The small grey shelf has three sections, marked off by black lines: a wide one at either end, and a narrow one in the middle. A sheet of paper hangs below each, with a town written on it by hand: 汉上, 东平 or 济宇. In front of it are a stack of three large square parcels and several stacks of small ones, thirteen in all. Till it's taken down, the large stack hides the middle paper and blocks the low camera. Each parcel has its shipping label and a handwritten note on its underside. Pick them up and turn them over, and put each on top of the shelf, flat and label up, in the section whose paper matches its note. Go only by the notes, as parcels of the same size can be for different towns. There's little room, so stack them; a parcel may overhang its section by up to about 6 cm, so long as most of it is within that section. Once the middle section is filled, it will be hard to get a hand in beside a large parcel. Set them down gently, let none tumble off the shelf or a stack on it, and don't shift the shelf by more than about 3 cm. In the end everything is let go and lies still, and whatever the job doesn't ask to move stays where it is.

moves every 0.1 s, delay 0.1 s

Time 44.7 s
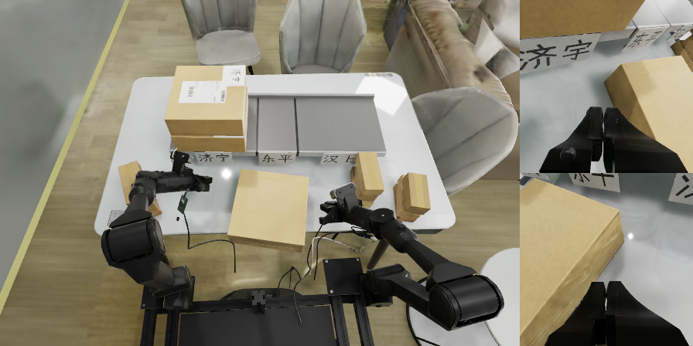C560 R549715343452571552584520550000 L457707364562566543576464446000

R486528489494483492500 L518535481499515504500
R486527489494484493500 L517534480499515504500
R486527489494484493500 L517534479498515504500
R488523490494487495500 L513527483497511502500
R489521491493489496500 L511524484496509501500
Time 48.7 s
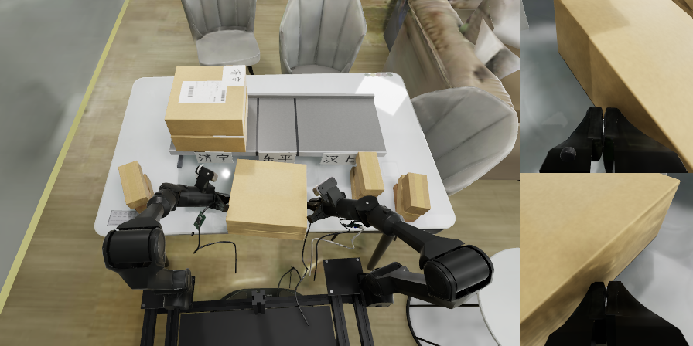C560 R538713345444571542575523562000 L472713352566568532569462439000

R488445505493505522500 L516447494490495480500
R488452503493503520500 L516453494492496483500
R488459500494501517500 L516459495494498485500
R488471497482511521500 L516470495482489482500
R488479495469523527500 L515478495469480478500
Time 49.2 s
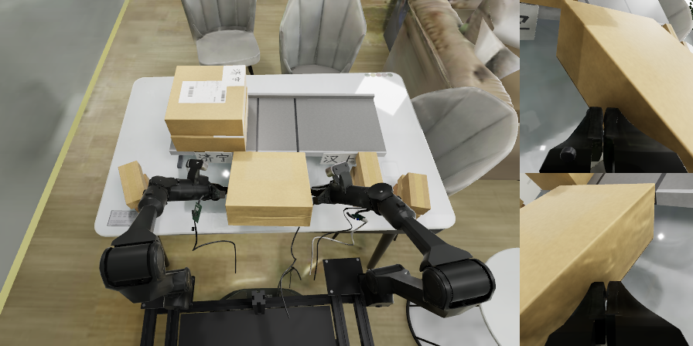C560 R538699349434562542574545549000 L473700352572561532569443455000

R488484494458532532500 L515483496458472474500
R488485493455535533500 L514483497454468473500
R487485493454535534500 L515483497453468472500
R487485493454535534500 L516484497453468472500
R487485494455535534500 L516484496453468472500
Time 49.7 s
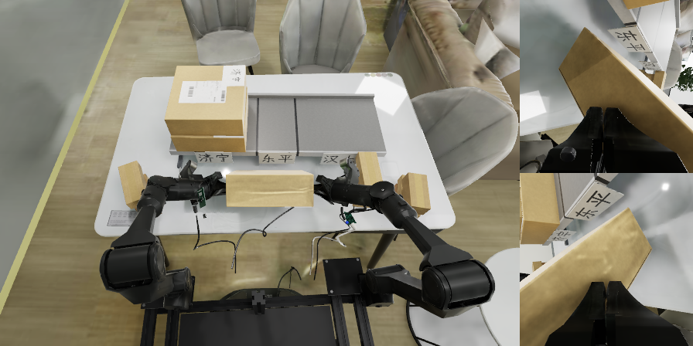C560 R538698349434562542559578478000 L472699352573561532555421526000

R487485494454536534500 L515484496453468473500
R486490495466526526500 L517490497466478479500
R485496497479516518500 L518497498479487485500
R487504498487509512500 L515504499487493490500
R489511497488507510500 L514510499488495491500
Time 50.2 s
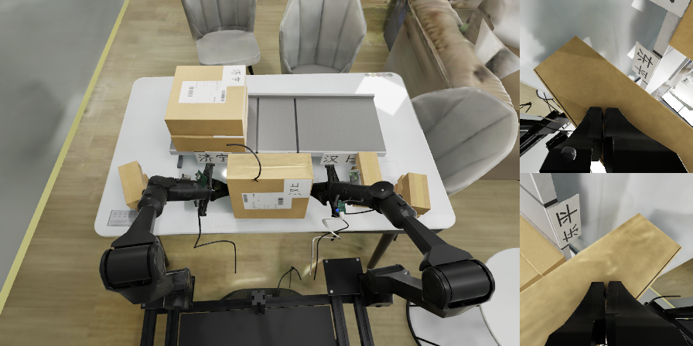C560 R537698349433562541515565426000 L473700351574560531518439577000

R490515495487506509500 L512513499488495490500
R491516494487506509500 L511514500488494491500
R495509494491503507500 L506509500491496492500
R500506491494500505500 L500508497493499495500
R509506489495498503500 L491506496495501497500
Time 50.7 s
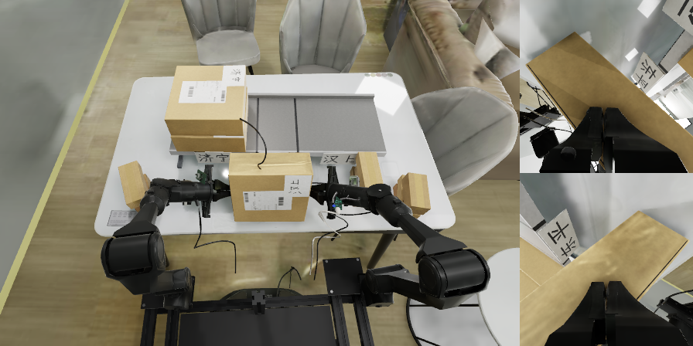C560 R537702351433561542500557418000 L473704352576558530507447585000

R518505490497498502500 L483504497497501498500
R515503493 L485501500
R509502496516485491500 L491500503519512506500
R503500498532472482500 L497499504537525512500
R501500498545462476500 L499498504551535517500
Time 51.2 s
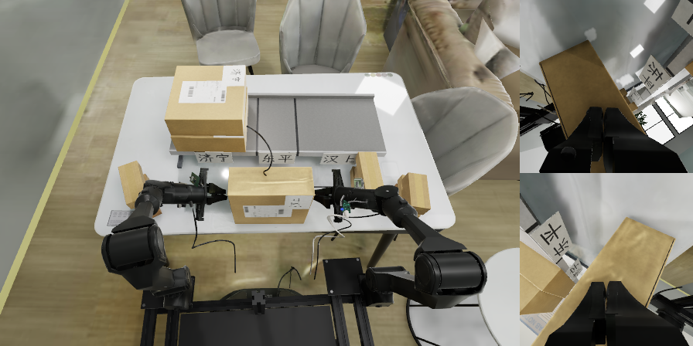C560 R541704348431562537510560421000 L469706350577558526515444582000

R501500499550458473500 L500498504556539519500
R501499499551457473500 L500497505557540519500
R501499499551458473500 L500497505558540520500
R500499499551458473500 L500497505558540520500
R500499499551458473500 L500497505558540520500
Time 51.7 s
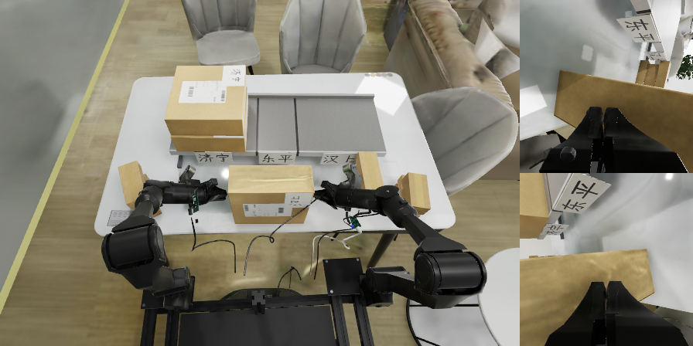C560 R541704347430562537565576495000 L470705350577558525559420504000

R500499500551458473500 L500497506558540520500
R500499500551458473500 L500497506559540520500
R502496507535472482500 L499494513541527513500
R503494513518486492500 L499491519523514507500
R504492517505497499500 L499490521509504501500
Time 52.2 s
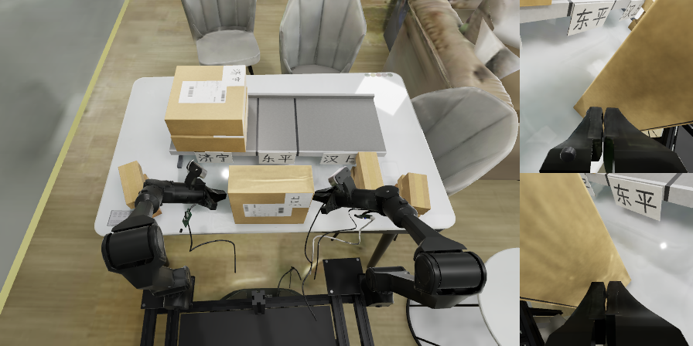C560 R541705347430562537565533569000 L469705350577559526556458429000

R503492516 L500491519503501499500
R502493512 L501493515
R501494510 L501493514
R502494510 L501493513
R502494510500502502500 L501492513
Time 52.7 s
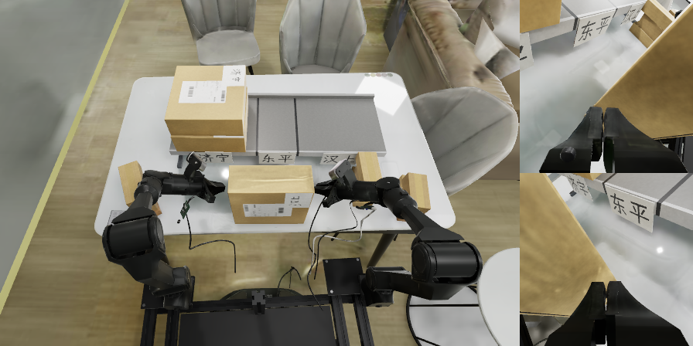C560 R542703353430562537563528573000 L468704356577559526554463425000

R502493510500502502500 L502492513
R501494508500502502500 L502493510
R500495505500502502500 L503494507
R500496503499502502500 L503494505
R500496502499502502500 L503494505
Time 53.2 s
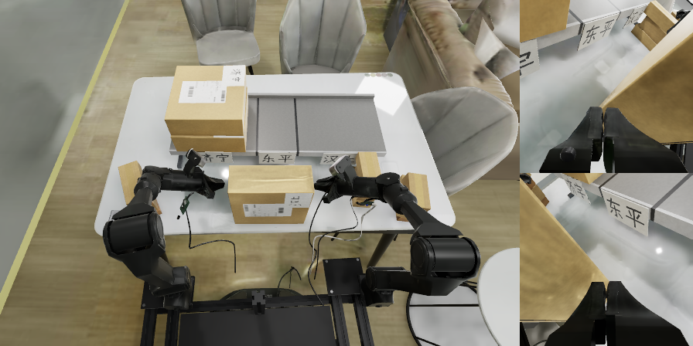C560 R543702356431562537563527573000 L468703359576559526554463425000

R500496502500502503500 L503494505
R500496502500502503500 L503494505
R500496502500502502500 L502495504
R500497501 L502496503
R500498501 L502497502
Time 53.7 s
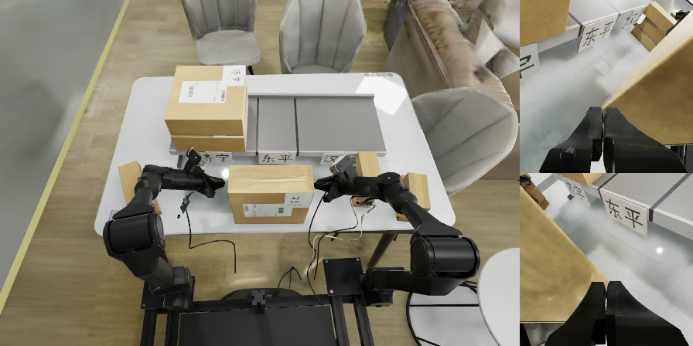C560 R543702356430562537563528572000 L468702360577559526554463424000

R500498501 L501498501
hold
hold
hold
R499501489503498500500 L499501495502499501500
R497502481505497500500 L499501490
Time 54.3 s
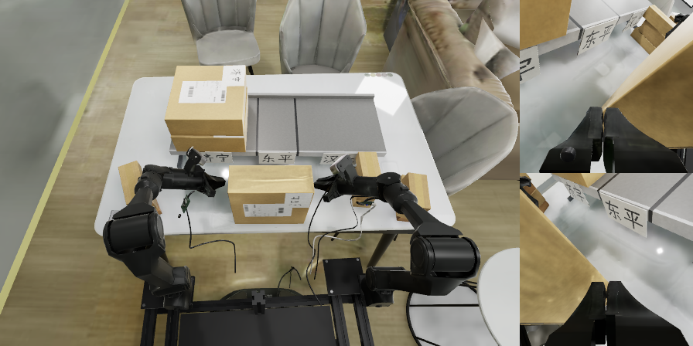C560 R543702356430561537564529572000 L468702360577558527554463425000

R497504477506495499500 L498502488
R497504479505495499500 L497503489502499501500
R498503486503496499500 L496503489503498501500
R498503492 L496503489503498501500
R499503495 L496503489502498501500
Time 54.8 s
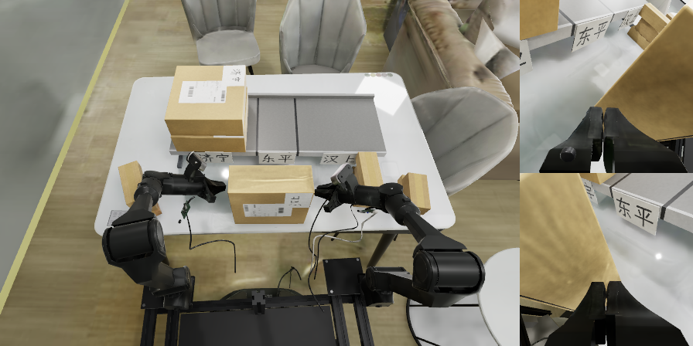C560 R542702350429559539561524575000 L469702356577557527554464424000

R499503496 L496504491
R499503496 L496504491502499502500
R499503497 L496504491
R499502497 L497504491
R499501498 L497504494
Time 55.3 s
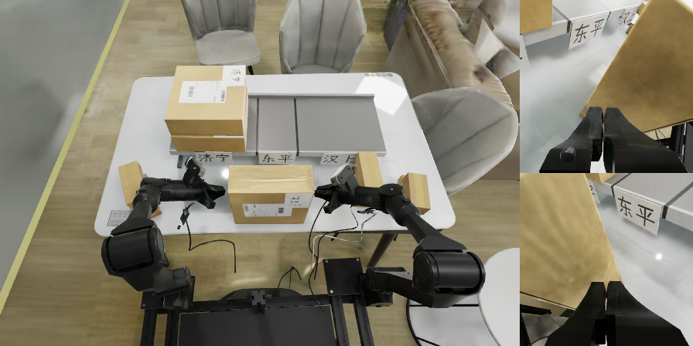C560 R542702349429559538560524576000 L469702352577557529554466423000

L497504497
L497503498
L497503498
L497503499
L497504498
L498504499
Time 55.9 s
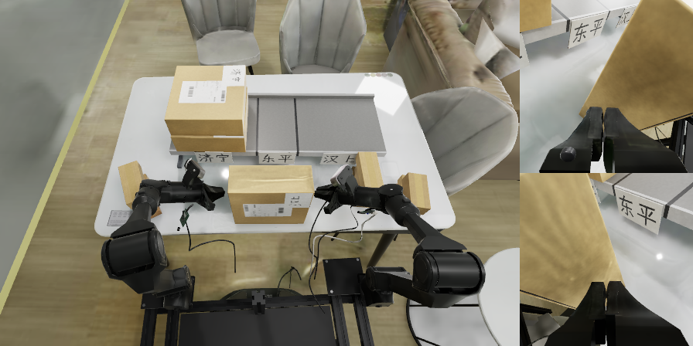C560 R542702349429559538560524576000 L468702351577557530555467423000

L499503499
hold
hold
hold
hold
R493501500 L506501501
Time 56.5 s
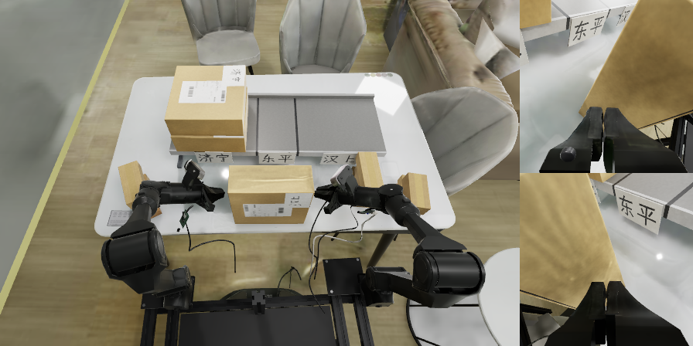C560 R542702349429559538560524576000 L468703350577557530555467423000

R487501500 L512500500500499500500
R478501501 L522500500
R474501504 L530499500
R482491505498506505500 L523488502498496497500
R488480503497506512500 L517478500495495494500
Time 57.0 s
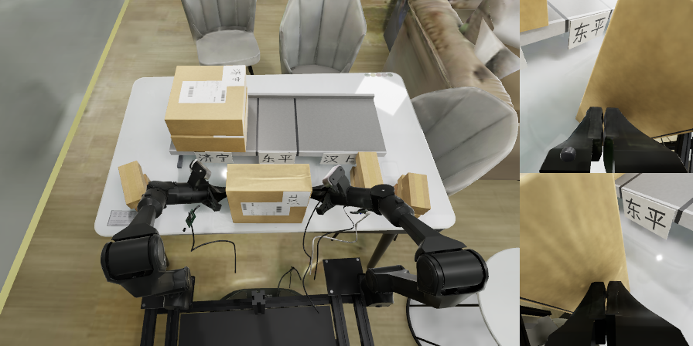C560 R537702349429559539561523576000 L472703352573559535559471425000

R489466498495503519500 L517465494492495490500
R489453496495502525500 L518453494492494488500
R490444496493501528500 L519446496491494487500
R491440498493500528500 L520445497490494486500
R495443504492501526500 L524450502488493486500
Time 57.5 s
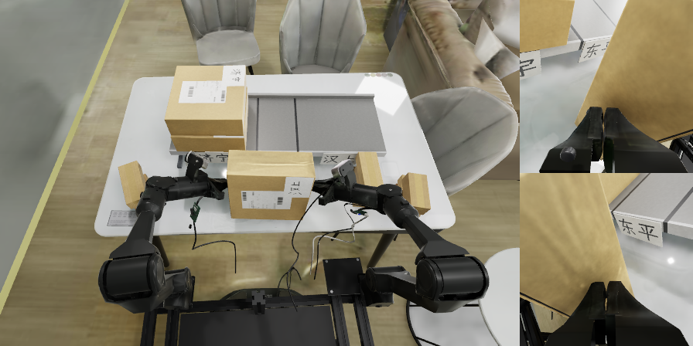C560 R537693351423547544563542565000 L472691355571557543569460439000

R499448508491503524500 L528455507487493486500
R505454514489506521500 L533461514486492485500
R507459517487508520500 L536465521485490485500
R508463519486509520500 L538468526484489484500
R508467519486509520500 L538469528483488484500
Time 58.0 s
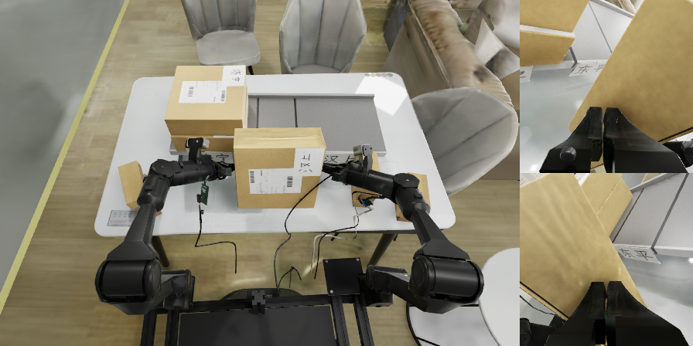C560 R544679360423535553561565546000 L479679361571554545570442459000

R507467519486508521500 L539468528484488484500
R506466519487508522500 L539466528485488484500
R505466519489507522500 L540466528486488484500
R505466519490507522500 L540464528487488484500
R507469521491506521500 L543465527489487484500
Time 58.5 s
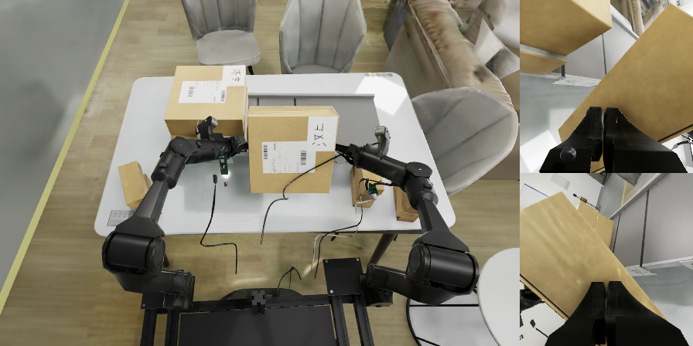C560 R554671371429530564551584517000 L488673375570555546565425490000

R508470524493505520500 L545465526491486485500
R510474526494503518500 L547467525494484486500
R511477526496501516500 L548466525497483487500
R503480516499498512500 L540466518501486489500
R501480515500497511500 L540463519504485489500
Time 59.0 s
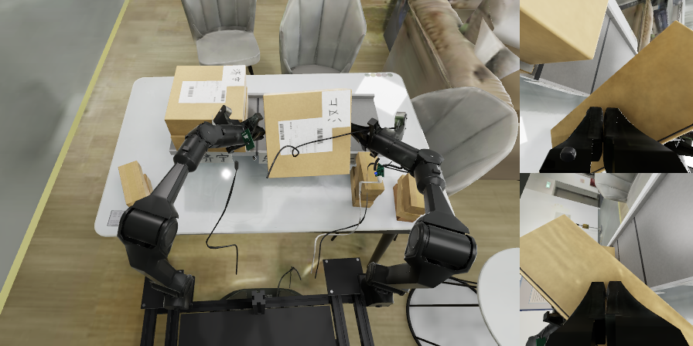C560 R566667385436524573533594497000 L501672385566557549556419519000

R502479516500497511500 L540460522506483488500
R498479512501496510500 L536456520508485488500
R499479514501496511500 L538452522509484486500
R501478517501496511500 L541447526511483485500
R496478512503495509500 L535443522514486486500
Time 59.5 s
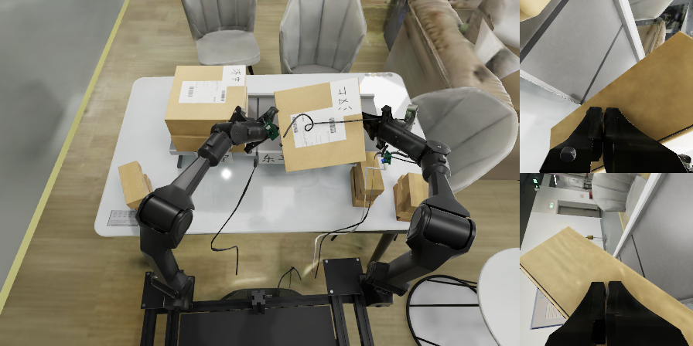C560 R575666395440521577520597489000 L511677392556563554549422540000

R497477512502496510500 L537439522516486484500
R499476514502497511500 L539435523517486483500
R494475509503496509500 L534432518518490484500
R488476501504494506500 L527433509520496486500
R488478501503494506500 L529434507519497485500
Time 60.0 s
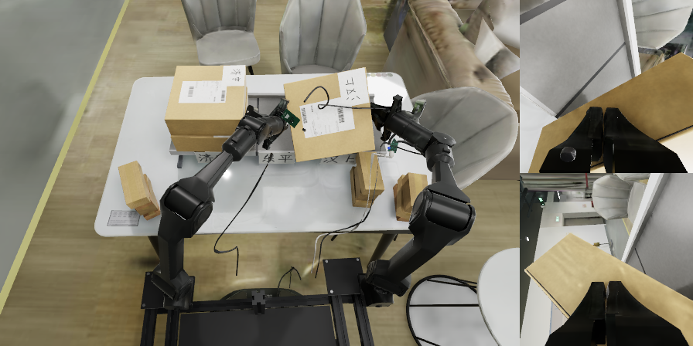C560 R582666404442519579509598483000 L519679400544565562535424555000

R487477499504494505500 L527432506520499485500
R485477497504494504500 L525432503520501486500
R488478500503495505500 L530433505520500484500
R487476499504495504500 L528431505520500485500
R485476497504494503500 L526430502521501486500
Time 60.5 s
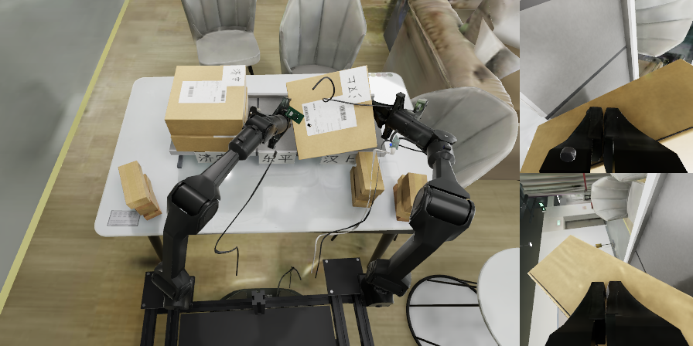C560 R584667406442518580504598480000 L521680402542565563528424559000

R482475494505494502500 L523430499522504488500
R481474492506493501500 L521429498523505489500
R480475491506493500500 L521429498523506489500
R480475492506493500500 L521428498523506489500
R487483497501495503500 L526438501518503483500
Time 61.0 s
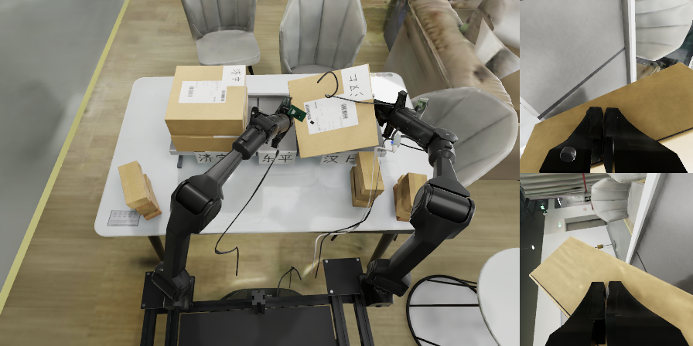C560 R586667408443518580501598479000 L522680404541564565524424561000

R494493502495496506500 L531452505511500477500
R498504506490497507500 L536466507506498472500
R500513508486497507500 L538477507502498470500
R501516509485498507500 L538484507499498469500
R501515509485498507500 L536484507498497468500
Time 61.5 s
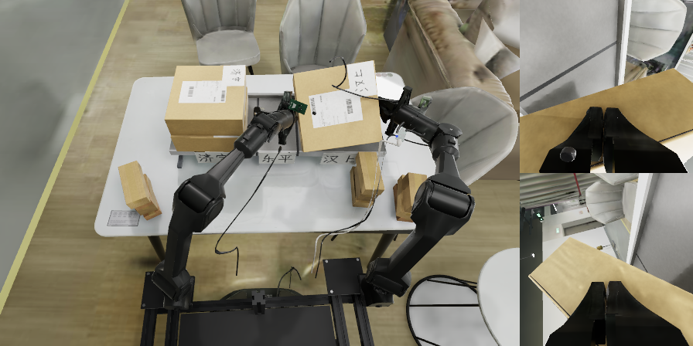C560 R590668411443522579494595469000 L527678406546559567505423564000

R501513509486498507500 L534480509498496467500
R500512509486498507500 L531477510499495467500
R499512509485499507500 L528475512498494467500
R499512509485499507500 L527474513498493467500
R499514508485500507500 L523475514498493469500
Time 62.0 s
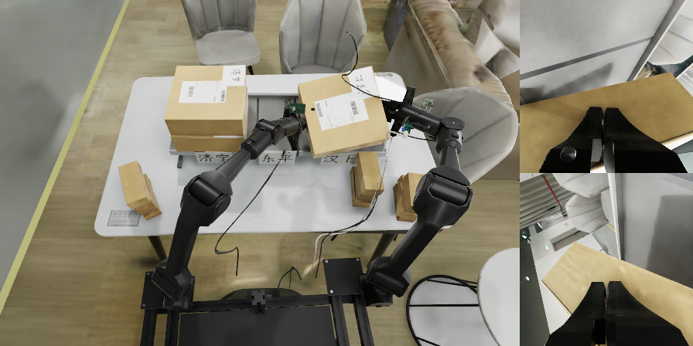C560 R597676416444533576486587452000 L534688407555558560483437576000

R499516506485501507500 L520478515497493472500
R498521502486502508500 L512484516498495479500
R497522500487502507500 L506486517500496484500
R494516498491501506500 L503483515503496488500
R494512497493500505500 L500484514503496492500
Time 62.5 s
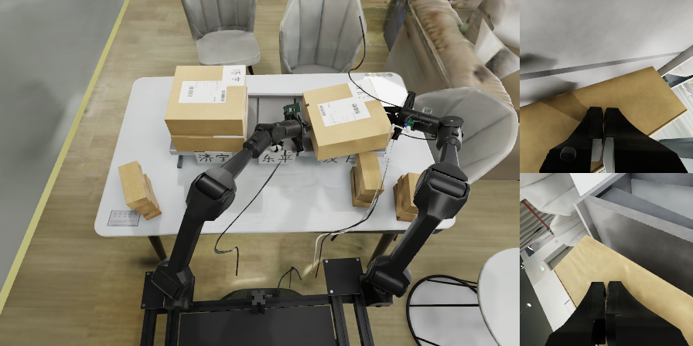C560 R603688419446545571473571435000 L539696411563555555466456583000

R495507497495500504500 L497489513503497494500
R495505496496500504500 L495492512502497496500
R496506497497500503500 L495495511502497497500
R498506497497501502500 L494497510501497497500
R498507497497501502500 L493500510501497498500
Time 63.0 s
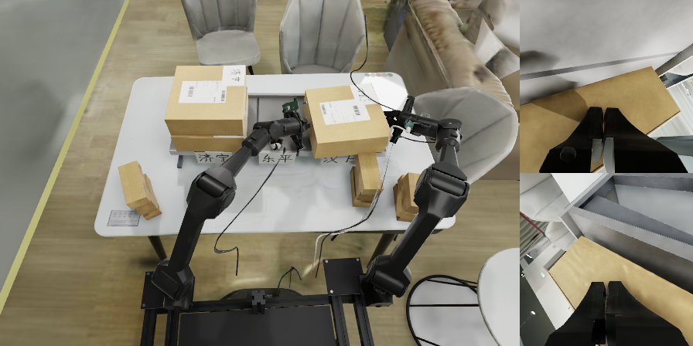C560 R603693418444546569469565431000 L539696413565554554466457583000

R499508497496501502500 L493501510501497498500
R500510496496501502500 L492502510500498499500
R501511496496502502500 L492503510
R501508497498502501500 L493497509501497498500
R502506498 L493491510502496497500
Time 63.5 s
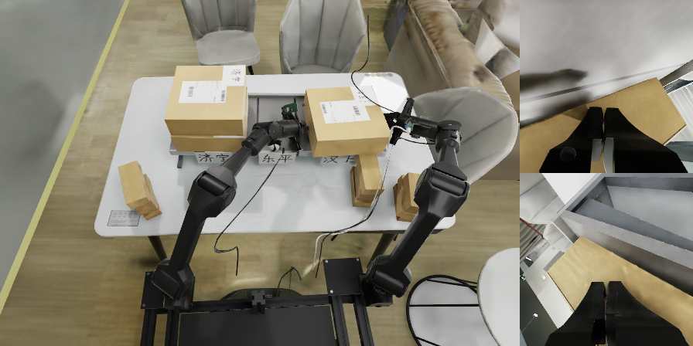C560 R603695418443547567466562429000 L538701413564557552468459585000

R501505499 L493487510503496496500
R502504499 L493487510503496496500
R502503499 L493487510503496496500
R502503500 L493487509503496496500
R502502500 L494487509503496497500
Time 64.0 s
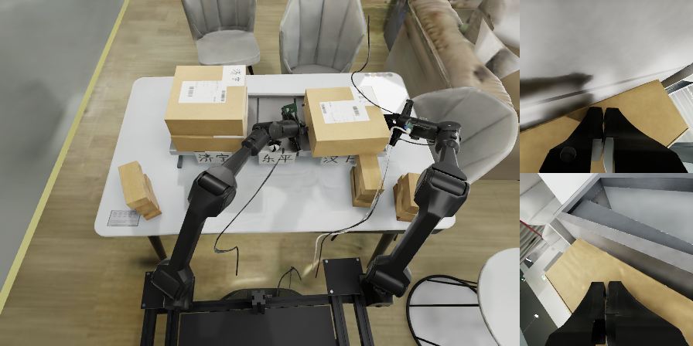C560 R603696417443547567466560428000 L538701414564557552468459585000

R502501501 L495489508503497497500
R503499501 L496490506503498498500
R503497503 L497491504502498498500
R504496503 L499492502
R504496502 L500493500
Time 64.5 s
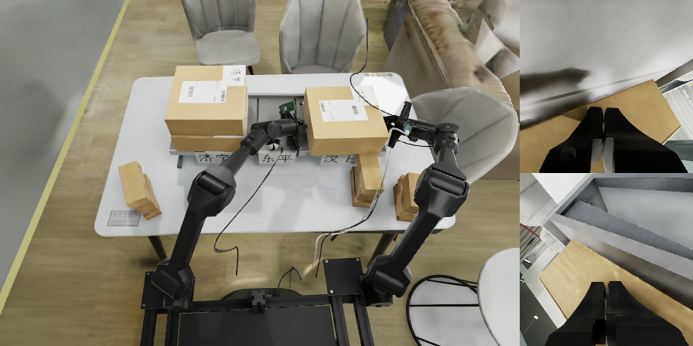C560 R602697417442548566466559427000 L537700416564555554465458584000

R504496502 L500495500
R504496502 L500497499
R504496501
R503496501
R503497501
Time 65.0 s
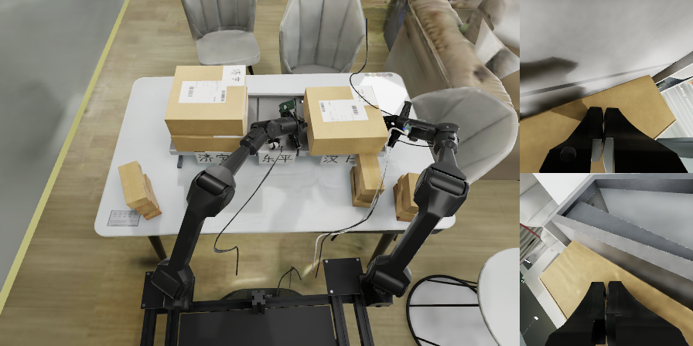C560 R602697417443548567466560428000 L537698416564553555464458583000

R503498501 L500502500
R503498500 L500502500
R502499500
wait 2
L500502500
hold
R496499501 L504502499
R491498501 L509502498
R487499501 L513502498
R483501499 L516503497
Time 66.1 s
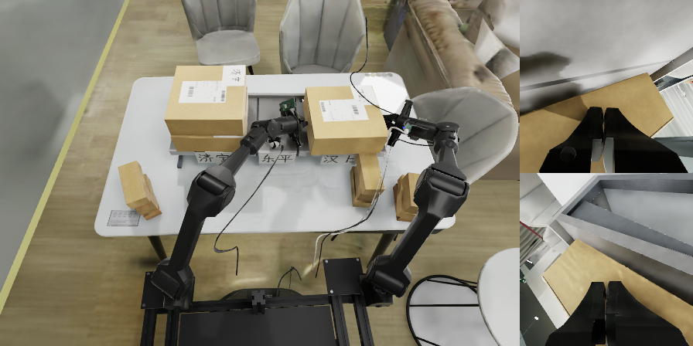C560 R603696417445548568465561429000 L538697416564553556463458583000

R483501500498498501500 L514504498500502502500
R483501501497497502500 L512504498501503502500
R482500502495497504500 L511503500503503503500
R482500504494498504500 L510503503504503503500
R482501506493498505500 L510502505505503504500
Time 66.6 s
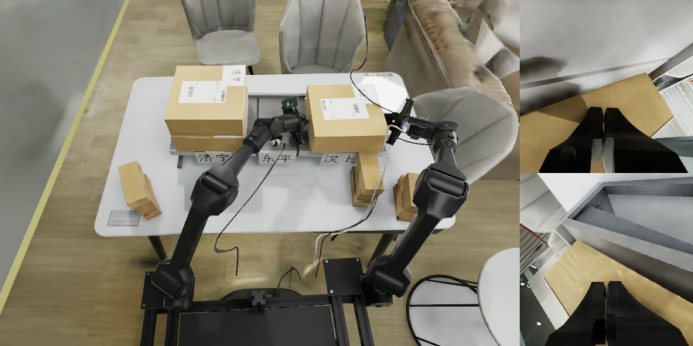C560 R604695419449550570463561430000 L539698419563553557464455582000

R481502506493498505500 L509501506505503504500
R481503506493498505500 L509499506506503504500
R481502506493498505500 L508497506506503504500
R482502505494498505500 L507498505505502503500
R484503504494497504500 L506499503504502502500
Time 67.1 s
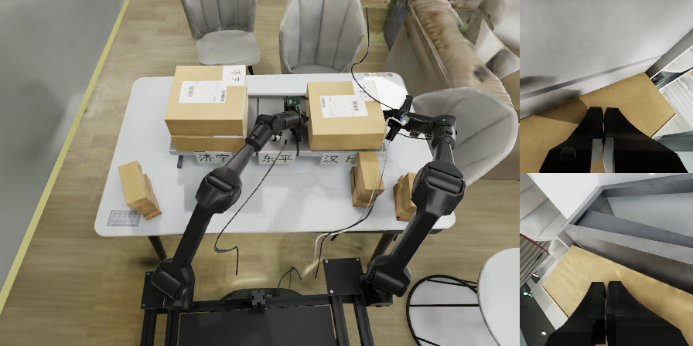C560 R604695422451553569458555428000 L539698423561554558470447580000

R486504502495496504500 L503502500503501501500
R489505500496496503500 L501504499503500501500
R490506500496496503500 L499505499503500501500
R492506500497497503500 L498505500
R496504499498497503500 L497502499
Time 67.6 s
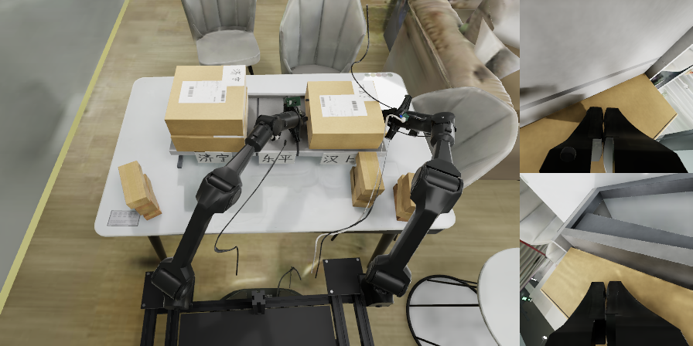C560 R604696423449555567458552426000 L538700424560554560472445578000

R498502499498497502500 L495498500
R501501498498498502500 L492497501
R501501498 L493497502
R500503498 L494497503
R501504498 L495497504
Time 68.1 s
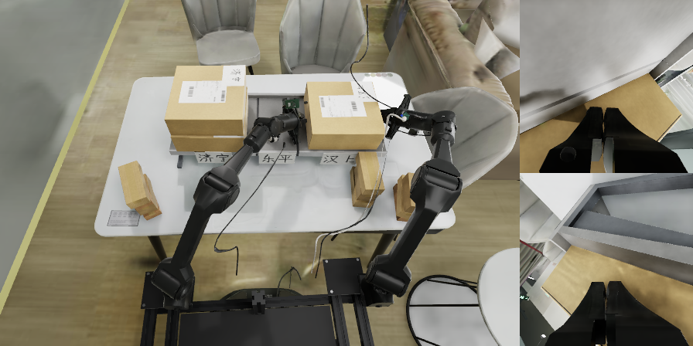C560 R603696423447554565459551424000 L538701423561554558473445579000

R501504499 L495497504
R501504499 L496498504
R501504499 L497498503
R501504498 L498498502
R501504499 L498499501
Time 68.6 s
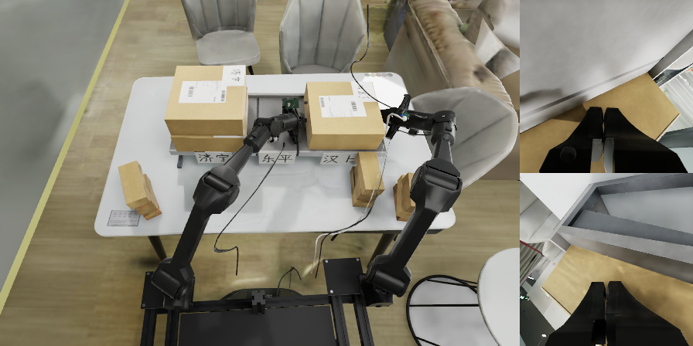C560 R603696423446554565459550424000 L537700423561553559473444578000

R501503499
R501503499
hold
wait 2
R507500500 L494500501
R514500499 L487500501
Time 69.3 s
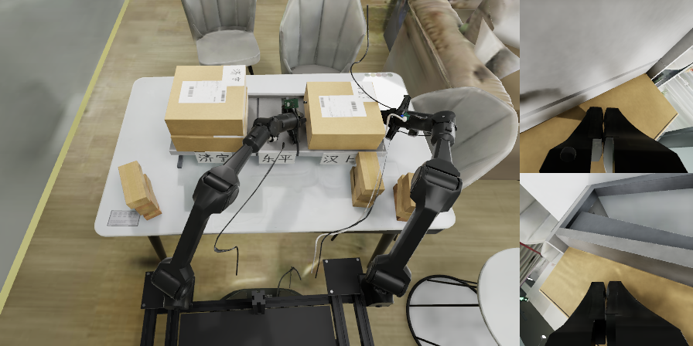C560 R603697423446555564459549423000 L537700423561553559472444578000

R517494491503497492500 L486494501506499506500
R517487483506495485500 L489488501512499511500
R514482477508492479500 L494482501517500515500
R511477473509490477500 L498479499519501517500
R510478471509490477500 L502478496519502517500
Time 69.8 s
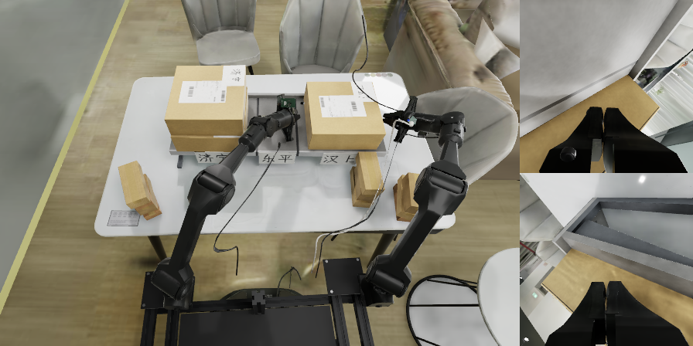C560 R609695418450559563471557423000 L531696425555551566479432570000

R510481470508490477500 L503477495518503516500
R510485470507489477500 L503477492517504516500
R510487470507489476500 L503477489516505516500
R510490470506489476500 L502479483513506517500
R510493469505489476500 L501481479511506519500
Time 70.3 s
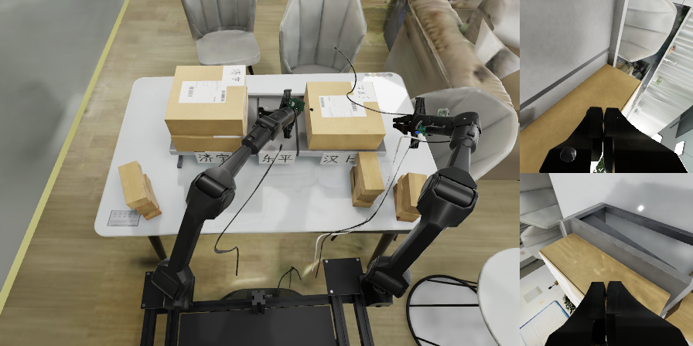C560 R612687405458566562502569428000 L531686422549547574497417555000

R511497470504489476500 L499484472507508521500
R511501470503489476500 L496489466503509523500
R510505470502488477500 L493495461500510524500
R510507469501488477500 L491499459499510524500
R510507480501492483500 L493504471499507518500
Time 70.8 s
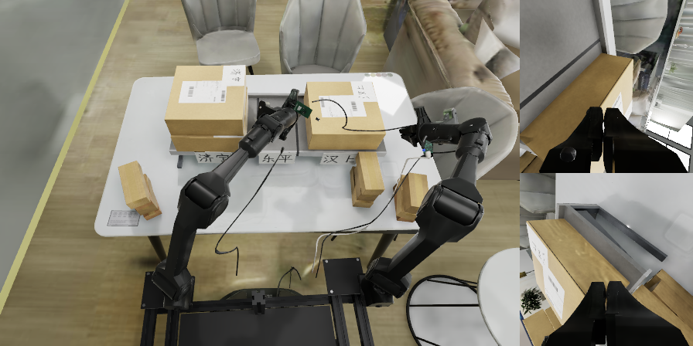C560 R613684391467574559535567435000 L529676410546553571523415548000

R511508481500493484500 L493506471498507517514
R511510480500492483500 L491506468497508518506
R511510483500494485500 L493509473497507517500
R513510482500493484514 L494505470497507514500
R514511481500492482507 L494503467496507513506
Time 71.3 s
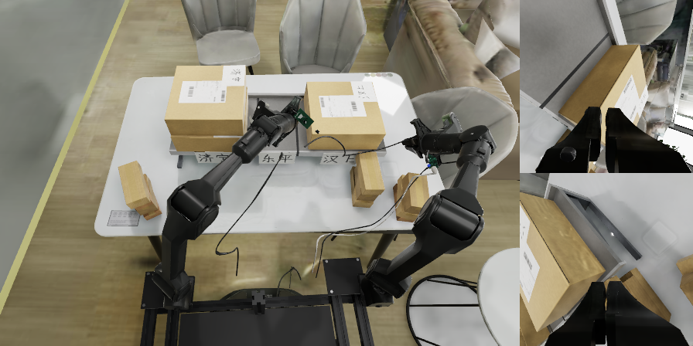C560 R613685382473579555555560442000 L526672398544561566540421547003

R514511484500493484500 L495506472496506511506
R515512484500493483505 L497502471496506509514
R516513483500493483508 L499500469496505506512
R516513485500494484505 L500502471496504506506
R518513485500493483517 L501499470495504503516
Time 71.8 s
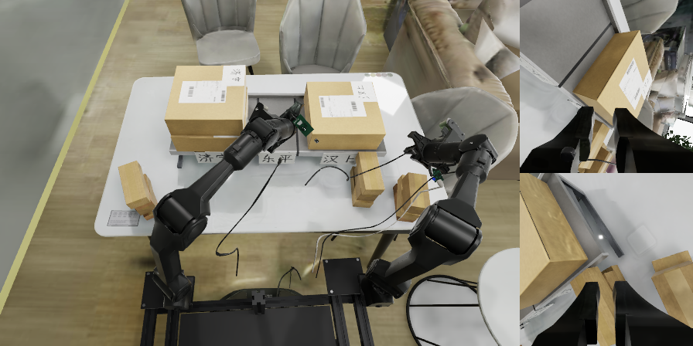C560 R614686372481583553573548452012 L524664384546565561548424545018

R519514484500493483517 L502498470495503501515
R519515485499493483509 L502499471494502501508
R519515485499493483520 L503498470494502500517
R519516484499493482519 L503498469493502499517
R520515485499493483510 L503499471493502498509
